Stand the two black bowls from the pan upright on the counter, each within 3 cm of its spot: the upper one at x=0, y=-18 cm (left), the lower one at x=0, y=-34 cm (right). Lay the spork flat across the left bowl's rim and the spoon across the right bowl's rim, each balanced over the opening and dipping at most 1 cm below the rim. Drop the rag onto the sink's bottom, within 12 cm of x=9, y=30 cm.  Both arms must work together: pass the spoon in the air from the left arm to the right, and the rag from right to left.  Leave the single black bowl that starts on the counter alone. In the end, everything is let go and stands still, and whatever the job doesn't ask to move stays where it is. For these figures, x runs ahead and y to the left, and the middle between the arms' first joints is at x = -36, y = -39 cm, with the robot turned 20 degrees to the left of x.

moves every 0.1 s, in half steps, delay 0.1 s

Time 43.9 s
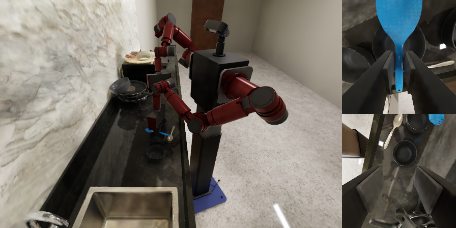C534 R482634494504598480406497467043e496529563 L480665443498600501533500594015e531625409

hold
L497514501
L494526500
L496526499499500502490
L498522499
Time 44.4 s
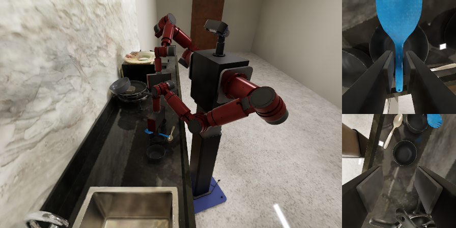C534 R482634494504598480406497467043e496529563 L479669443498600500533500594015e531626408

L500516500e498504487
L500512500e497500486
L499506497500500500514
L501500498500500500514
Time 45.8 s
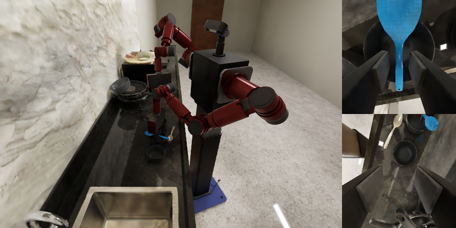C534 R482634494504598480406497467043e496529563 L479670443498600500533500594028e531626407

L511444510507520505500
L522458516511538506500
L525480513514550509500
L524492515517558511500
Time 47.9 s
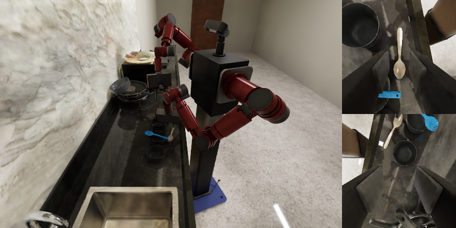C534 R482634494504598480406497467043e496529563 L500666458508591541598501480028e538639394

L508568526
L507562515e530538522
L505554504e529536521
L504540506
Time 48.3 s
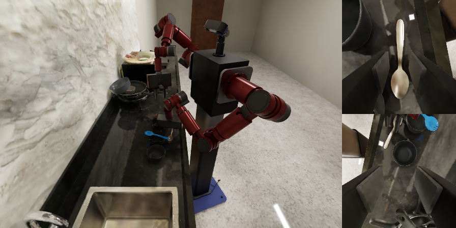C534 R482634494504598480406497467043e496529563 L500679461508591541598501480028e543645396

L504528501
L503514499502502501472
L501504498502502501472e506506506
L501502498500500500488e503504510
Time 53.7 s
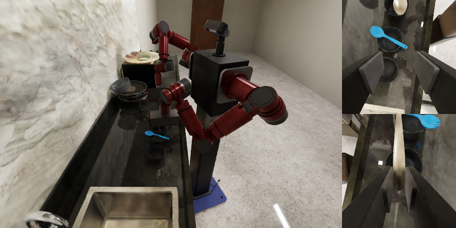C534 R479658491508587451401500484015e482542561 L490642421493590542599500516045e535631383

R476540532494496498490 L499496472
R491544514 L501498492
R501526504
R501508503
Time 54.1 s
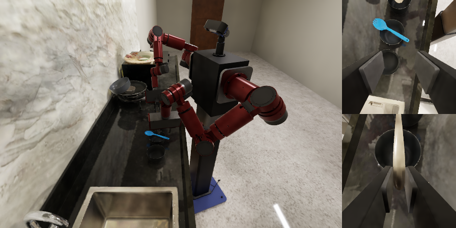C534 R476665495509586449402501483015e474548567 L490642418492591541599501517045e536631381

hold
hold
R502516501
R503532503
R504534506
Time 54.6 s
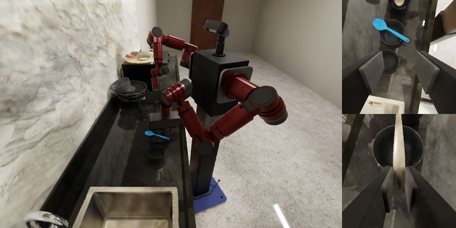C534 R476668495509586449401500483015e473550566 L490642418493591541599501517045e536631381

R505530504500502500490
R502520501
R501514503
R499506502500500500518
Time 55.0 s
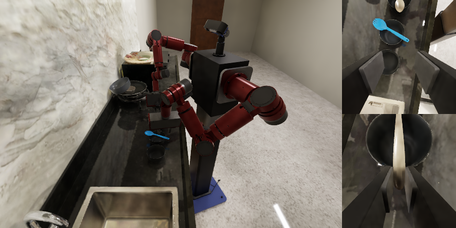C534 R476673496509586449401500484015e472553563 L490642418493591541599501517045e536631381

R502502501500500500518
R500500500500500500511
hold
hold
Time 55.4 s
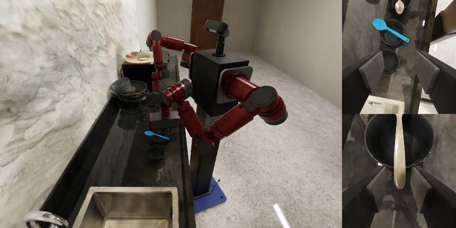C534 R476673496509586449401500484032e473551564 L490642418493591541599501517045e536631381

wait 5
R501478504
R500456511
R498426516508506501510
R496406522518514502510
R494402521522518504508
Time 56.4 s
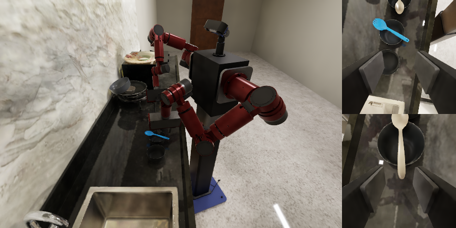C534 R477659500507589455401502489042e480542567 L490642418493591541599501517045e536631381

R495406519524518504506
R495426513519514505505
R495448507513510505500
R497474503506504502500
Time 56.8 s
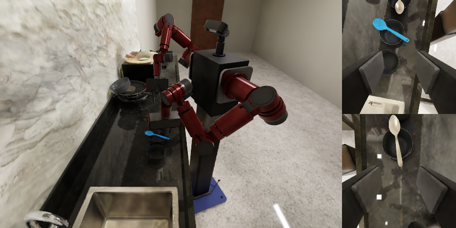C534 R476644504501595469400501500050e494529568 L490642418493591541599501517045e536631381

R498492499
hold
hold
hold
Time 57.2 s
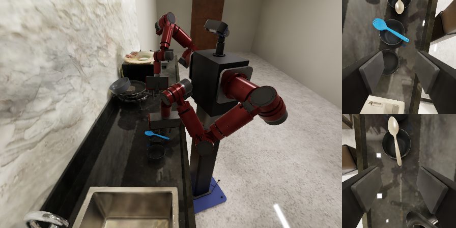C534 R476643504501595469400501501050e496528568 L490642418493591541599501517045e536631381

hold
hold
hold
hold
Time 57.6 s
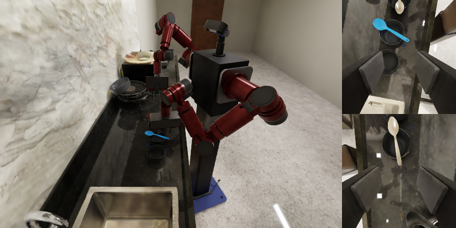C534 R476643504501595469400501501050e496528568 L490642418493591541599501517045e536631381

hold
hold
hold
hold
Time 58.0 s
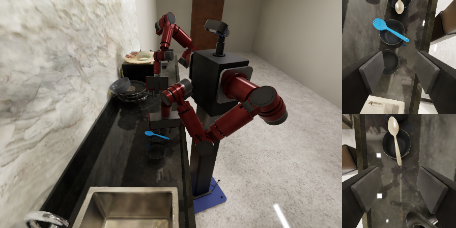C534 R476643504501595469400501501050e496528568 L490642418493591541599501517045e536631381

hold
hold
hold
hold
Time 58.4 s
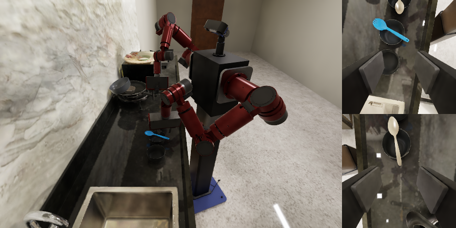C534 R476643504501595469400501501050e496528568 L490642418493591541599501517045e536631381

done
